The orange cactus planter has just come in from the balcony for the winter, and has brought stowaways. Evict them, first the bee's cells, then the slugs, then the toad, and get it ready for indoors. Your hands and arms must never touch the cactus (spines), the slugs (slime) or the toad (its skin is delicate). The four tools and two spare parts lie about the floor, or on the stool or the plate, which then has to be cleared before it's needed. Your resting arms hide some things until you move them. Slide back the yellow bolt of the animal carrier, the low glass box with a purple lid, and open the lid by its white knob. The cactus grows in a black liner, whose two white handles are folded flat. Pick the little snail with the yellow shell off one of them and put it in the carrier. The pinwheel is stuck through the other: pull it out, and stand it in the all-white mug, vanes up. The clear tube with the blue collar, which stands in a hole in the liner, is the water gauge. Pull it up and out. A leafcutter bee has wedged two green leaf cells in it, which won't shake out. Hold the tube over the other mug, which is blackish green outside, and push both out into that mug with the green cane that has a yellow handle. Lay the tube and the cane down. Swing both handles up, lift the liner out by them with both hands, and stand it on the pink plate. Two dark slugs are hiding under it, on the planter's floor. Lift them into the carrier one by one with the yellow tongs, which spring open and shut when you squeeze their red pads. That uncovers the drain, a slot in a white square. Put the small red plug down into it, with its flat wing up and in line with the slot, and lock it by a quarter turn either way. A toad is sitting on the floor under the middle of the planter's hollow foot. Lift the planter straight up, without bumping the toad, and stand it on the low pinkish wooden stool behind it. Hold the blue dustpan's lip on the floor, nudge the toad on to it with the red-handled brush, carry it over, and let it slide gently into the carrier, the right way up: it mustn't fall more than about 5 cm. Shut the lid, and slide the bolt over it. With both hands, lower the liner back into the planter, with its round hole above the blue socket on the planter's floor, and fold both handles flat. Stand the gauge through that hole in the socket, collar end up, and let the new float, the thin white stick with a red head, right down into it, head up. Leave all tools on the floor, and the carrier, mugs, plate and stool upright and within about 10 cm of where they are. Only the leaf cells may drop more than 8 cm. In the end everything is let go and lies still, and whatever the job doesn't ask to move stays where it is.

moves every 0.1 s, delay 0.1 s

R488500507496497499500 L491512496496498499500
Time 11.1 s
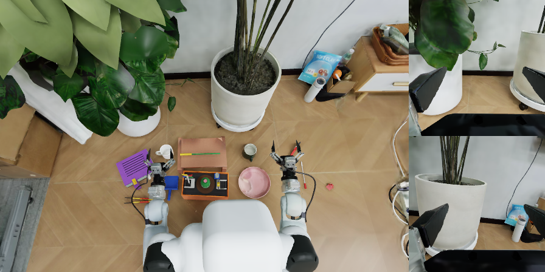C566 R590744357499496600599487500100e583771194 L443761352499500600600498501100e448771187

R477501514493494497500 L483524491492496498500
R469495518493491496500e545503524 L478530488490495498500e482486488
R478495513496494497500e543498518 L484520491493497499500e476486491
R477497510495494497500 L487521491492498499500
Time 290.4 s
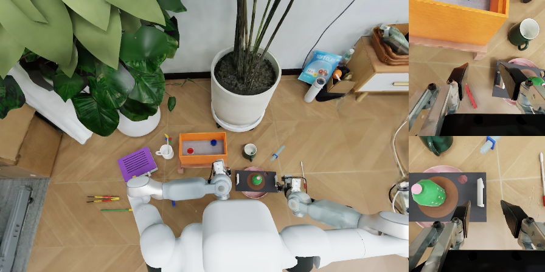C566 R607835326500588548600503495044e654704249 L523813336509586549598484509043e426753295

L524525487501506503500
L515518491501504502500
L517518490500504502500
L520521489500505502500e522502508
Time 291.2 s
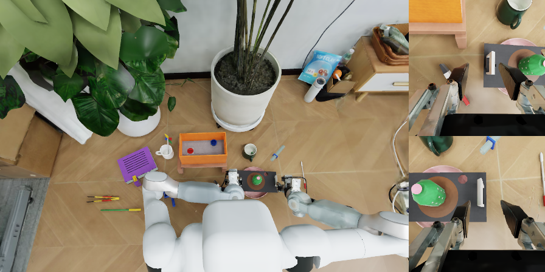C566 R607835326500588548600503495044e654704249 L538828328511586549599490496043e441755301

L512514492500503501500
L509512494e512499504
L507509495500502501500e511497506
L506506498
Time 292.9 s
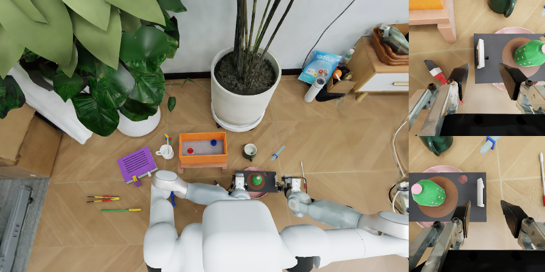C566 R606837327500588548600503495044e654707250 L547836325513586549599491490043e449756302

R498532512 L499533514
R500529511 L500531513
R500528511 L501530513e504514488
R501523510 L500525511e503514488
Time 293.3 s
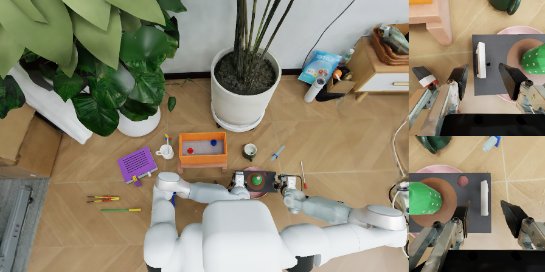C566 R605848333500588548600503495044e652715256 L547848331512586549599493489043e451759300

R502518508 L499519507
R503509504 L501509504
R502503501 L500503502
R501501499500500499460 L500500500499501500460
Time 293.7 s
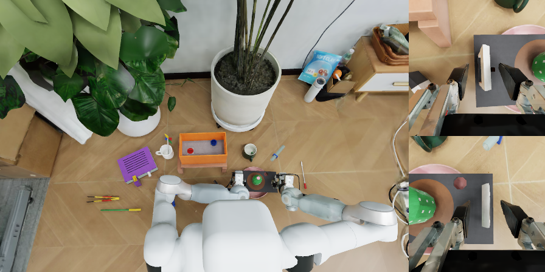C566 R605853335500588548600503495044e651719259 L547853333511586549599493490043e452761298

R500501499500500499460 L501500499499501500460
R500500499500500500467 L500500500500500500466
R500500499500500500486 L499500501500500500485
R500500499500500500490 L500500500500500500490
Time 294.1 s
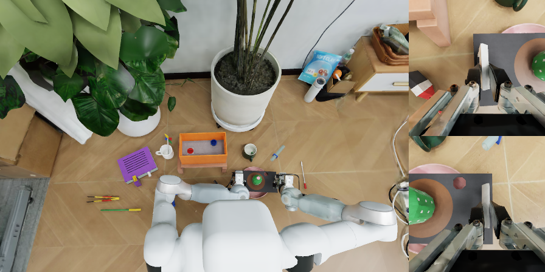C566 R606853335500588548600502495011e651719259 L547853333511587548599493489011e452761298

R500500499500500500490 L500500500500500500490
R500500499500500500490 L500500500500500500490
R500488499 L500487500
R500476499 L500475500
R498458502 L503457501e491495503
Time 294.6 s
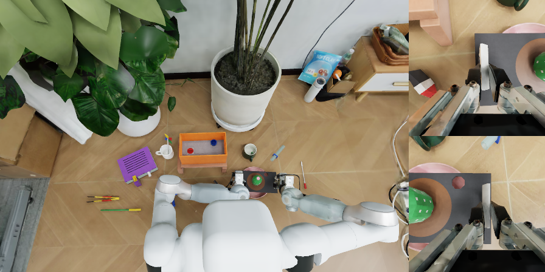C566 R606849333501588547600502495011e652715257 L547850332510587548599494489010e452760299

R498448504 L503447502e490493504
R497443505 L505442502
R497443504 L505442502
R497463505 L504462502
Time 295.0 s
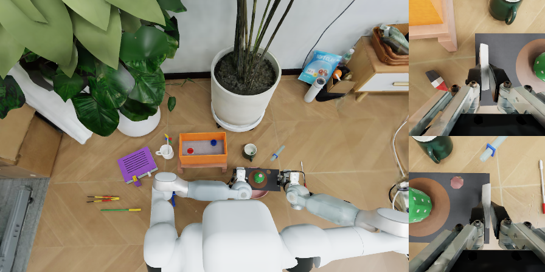C566 R607829333501588547600501495010e654705250 L546830332510587547599495490010e449757301

R496485504 L504484502
R496498502 L503497499
R496498501 L503497499
R496498501 L503497499
R496498501 L503497499
R496499501 L503497499
R496499501 L503497499
R497499501 L503498499
R497499502 L503498500
R497478502 L502477500
R497457501 L502457500
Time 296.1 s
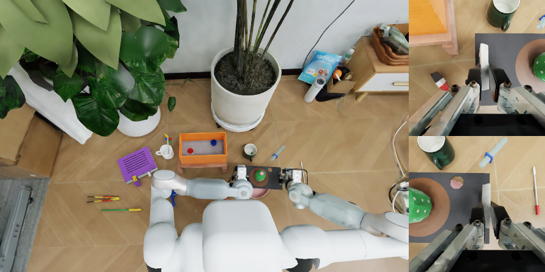C566 R607824333501589546600502495010e655700245 L546824332510588547599494490010e449752305

R497444505 L503444502
R497444504 L503445502
R496444505 L501444505
R494444507 L499444506503501500491e505425531
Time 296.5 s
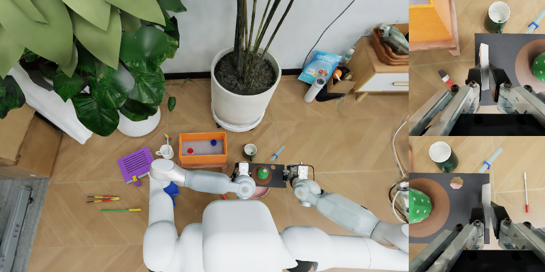C566 R607803333501589546600501494010e654692236 L547803332511588547599493490010e449736314

R486446511 L491447510e495435520
R480448514 L485449514
R472460518 L478462516
R468472521502498501491e504515526 L474474517e471465498
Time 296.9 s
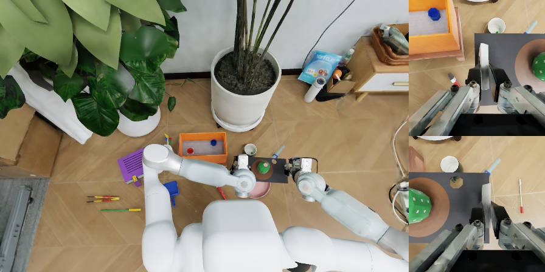C566 R601785337502588547600501494010e654691233 L541785336511587548599494489011e444715320

R468481519501497501491 L474483514500499499490e473463497
R467486519502497501491 L472488517
R465492519 L470493517501499500490
R465494518 L470496516e472478490
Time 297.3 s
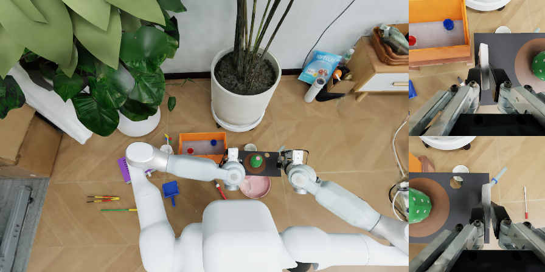C566 R590780344501588547600501496010e654699245 L529780341511587548599493490011e432704317

R465496519 L470497517e473475489
R463496521501498501491 L468497520501498500490
R464498519 L470499517
R464498519 L470500517
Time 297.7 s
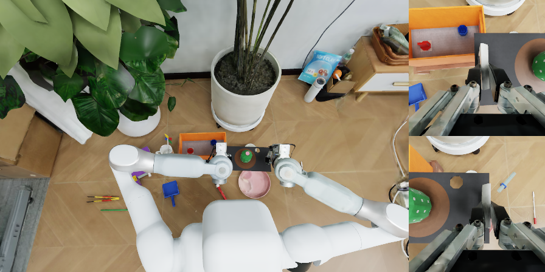C566 R577780350501588548600501497010e651710262 L517780347510587549599493492011e421698312

R463498519500498502491 L469499518e473488483
R464498519 L470499517e476488483
R465498518 L470498517500499500490
R464499518 L469499518
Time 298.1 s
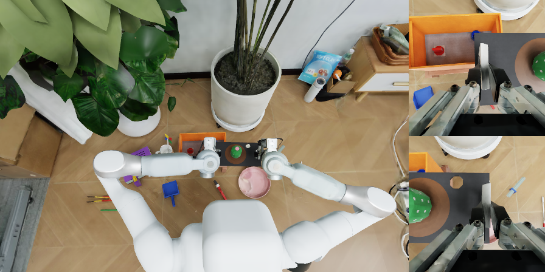C566 R565779357500588547600501498010e644717277 L505780353510587548599494492011e410696304

R465498519500498501491e479502538 L471499518500498499490
R465498519e478495538 L470500517
R464497520 L469499518
R465497518501498501491 L471499517501498500490
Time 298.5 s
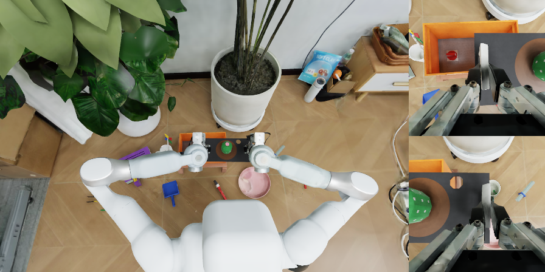C566 R552779364500588547600501499010e636719292 L492780360509587548600493493011e402695297

R465498518 L471499517
R464498518e474488533 L470499518e483507481
R464498518500498501491e474482532 L470499518e484508482
R466497519 L471499518
